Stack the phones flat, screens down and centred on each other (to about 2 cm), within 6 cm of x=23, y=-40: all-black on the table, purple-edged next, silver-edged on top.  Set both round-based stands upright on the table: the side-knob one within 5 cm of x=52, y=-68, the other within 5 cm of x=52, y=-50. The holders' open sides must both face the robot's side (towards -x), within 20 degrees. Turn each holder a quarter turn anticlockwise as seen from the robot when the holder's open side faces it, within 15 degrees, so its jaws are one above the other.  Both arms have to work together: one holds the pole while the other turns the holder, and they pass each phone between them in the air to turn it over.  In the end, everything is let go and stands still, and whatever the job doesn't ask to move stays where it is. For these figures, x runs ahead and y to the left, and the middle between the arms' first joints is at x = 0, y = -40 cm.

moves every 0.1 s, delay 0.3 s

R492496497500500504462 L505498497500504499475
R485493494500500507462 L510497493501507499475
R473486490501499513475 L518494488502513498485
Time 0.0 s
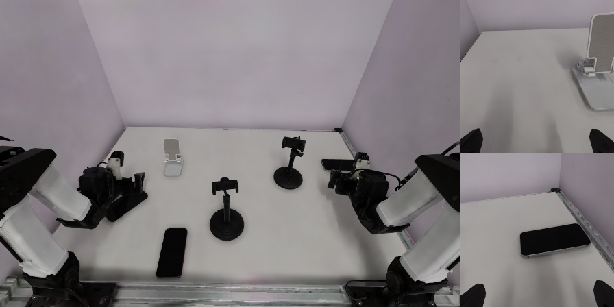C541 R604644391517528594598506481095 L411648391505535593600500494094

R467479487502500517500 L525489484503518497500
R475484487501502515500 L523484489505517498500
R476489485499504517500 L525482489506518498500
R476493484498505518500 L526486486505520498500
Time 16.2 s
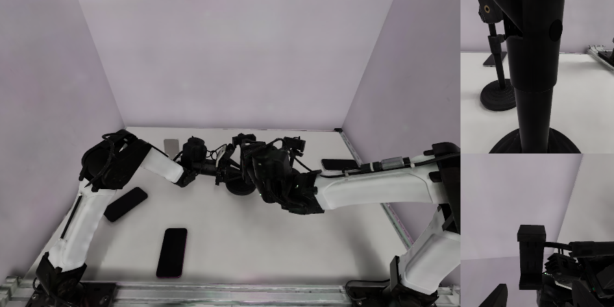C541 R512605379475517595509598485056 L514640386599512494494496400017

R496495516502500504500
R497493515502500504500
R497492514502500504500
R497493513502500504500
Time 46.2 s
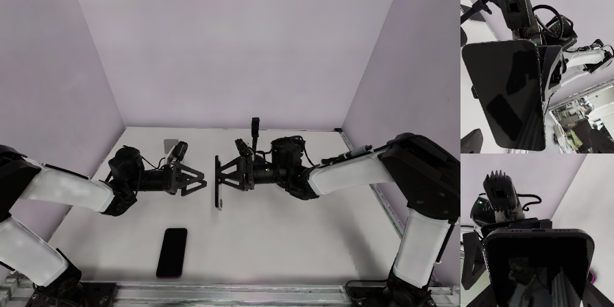C541 R493619360402519504519590540072 L482612351600504503505413451094

R510520497494506471490 L487541486485493528500
R512520496494506471490 L488539488486492528500
R512519496494506471490 L488534487487493527500
R513522496494506471490 L487532487488492527500
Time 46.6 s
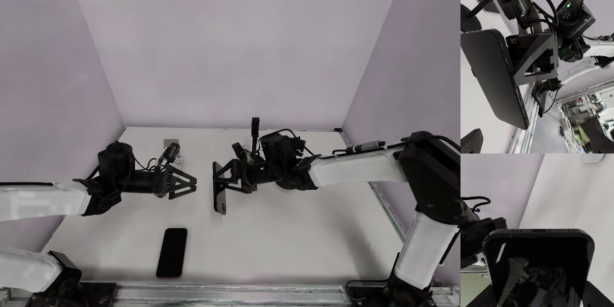C541 R493625361410543509543584533072 L477614347598521507522414455094

R514528496492506469490 L485531487488492527500
R515535495491506468490 L485530486489492527500
R517538494490506467490 L483528486490492527500
R520537493490506467490 L483527486490491527500
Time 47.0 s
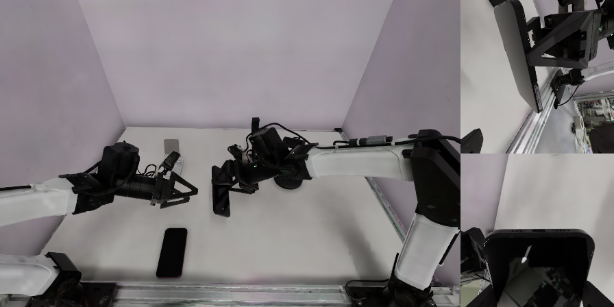C541 R493628361423562512563573527072 L475620343590542509543417464094

R521533493489507467490 L482525486491491527500
R521530492489507467490 L481524486491491527500
R522530491489508467490 L480523487490490526500
R525530489488508467490 L480524487490489526500
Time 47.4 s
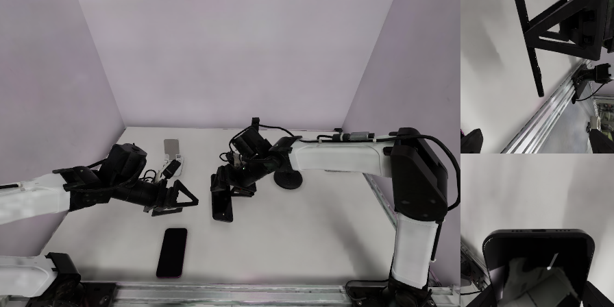C541 R494637361443581512582555519072 L473625338578562510562427471094

R527530487488509466490 L480525486489489527500
R529528487488509466490 L480527486489489528500
R530526487488508467490 L479526487489488528500
R532527486489507470490 L478525487490488528500
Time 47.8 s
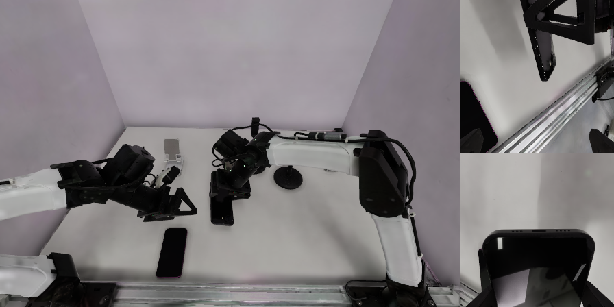C541 R494645361465593509593534511072 L470628334563577511577440477094

R533529485490507472490 L477524486491488528500
R533530485491505477490 L477522486491488527500
R528527486493504482490 L477521487492488526500
R524519488494502487490 L479517490493489522500
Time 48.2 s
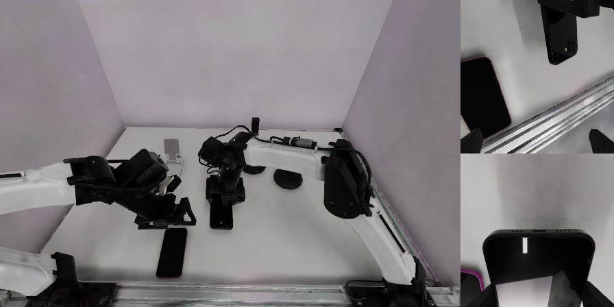C541 R494653362485599505599515504072 L468633329544589508589457485094

R522515489496502490490 L479516490493490522500
R521517489496501490490 L479515490494490521500
R521517489496501490490 L481514490494491520500
R517510491496501492490 L481513490495491519500
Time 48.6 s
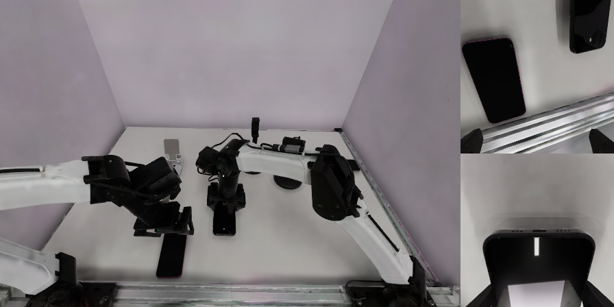C541 R497660360493600503600507501072 L465637326526597504596475493094

R515509492497501493490 L481511491495492518500
R517510491496501492490 L482510492496492517500
R518510490496501492490 L482510493496493516500
R517509491496501492490 L482510493496493516500
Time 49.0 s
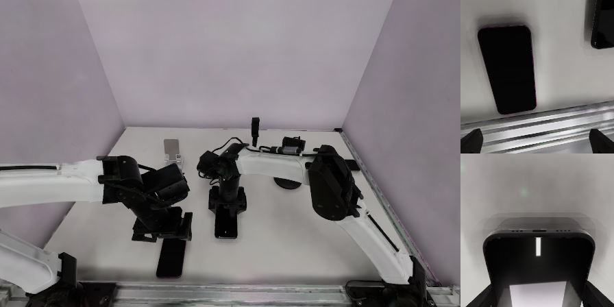C541 R497662360493600503600507501072 L463639324515599502599485497094

R517509491496501492490 L483509493496494516500
R517507491496501492490 L484507494497494514500
R517507491496501491490 L485505495498495511500
R518507490495501491490 L486504496498496509500
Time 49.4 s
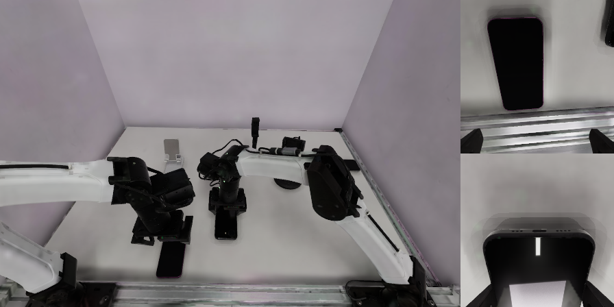C541 R497664360493600503600507501072 L462641322507600500600493501094

R519507490495501491490 L486504497498496509500
R518506490496501491490 L487503497499496508500
R517505491496501492490 L487503497499496508500
R516504491496501492490 L489503498499497507500
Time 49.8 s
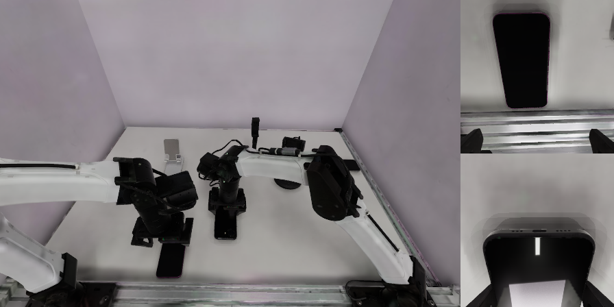C541 R497664361493600503600507501072 L462641322505600499600495502094

R514503492496500493490 L492503498499498506500
R511502493497500495490 L495502499499499503500
R506500496498500497490 L498500500
R503500498
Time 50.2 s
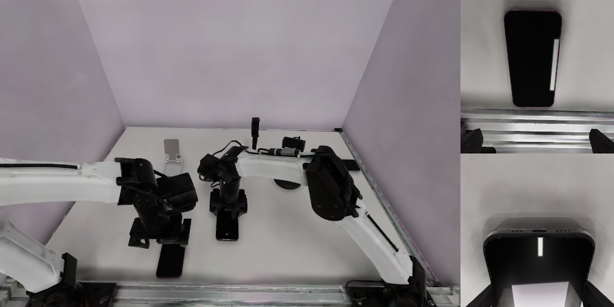C541 R500665359497600501600503500072 L459642321499600498600501505094

hold
hold
hold
hold
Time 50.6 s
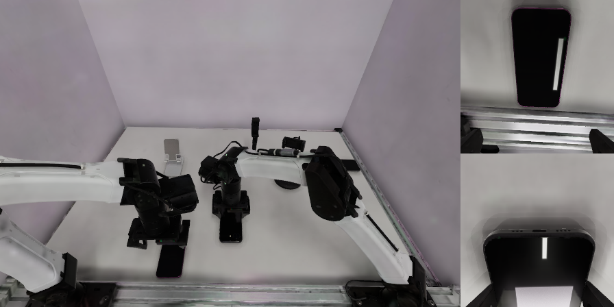C541 R502665358501600500600499500072 L459642321497600498600503505094

R498500500500500501518 L501507501
R498500500500500501517 L501515502
R498500500500500501515 L502529504500502499500
L500543505
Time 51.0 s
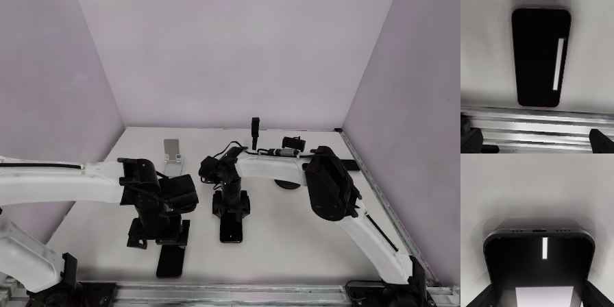C541 R502665358501600500600499500073 L459642321497600498600503505094

R498496500 L499548505
R498492500 L500546506
R498486501 L503537506
R498481501 L503532505501502498500
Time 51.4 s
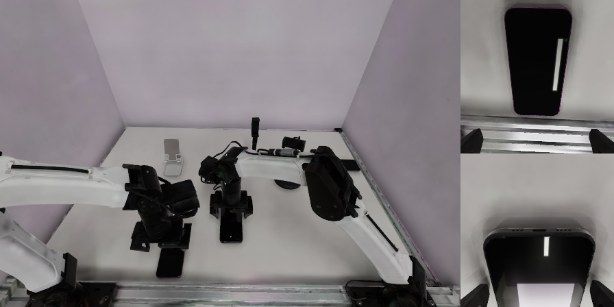C541 R502665358501600499600499500088 L459651321496600497600504505094

R499476501 L502526504
R501476499 L500521502
R501477499 L498517502
R502480499 L497514501
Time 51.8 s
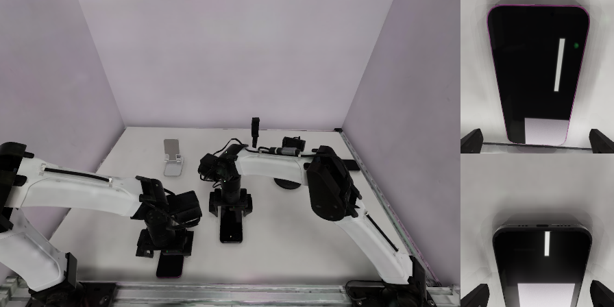C541 R501662359500600500600500500088 L460659322497600498600503504094

R501481499 L495513500
R501483499 L494513500
R501483499 L493512499
R500482500 L493512499
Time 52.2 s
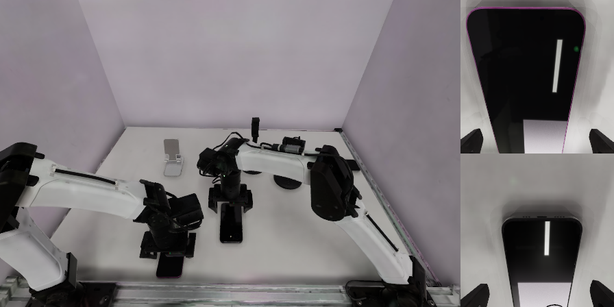C541 R501657359500600499600500500088 L461661323499600498600501504094

R500484500 L492512499
R500487500 L492512499
R500491500 L492512499
R500494499 L492511499
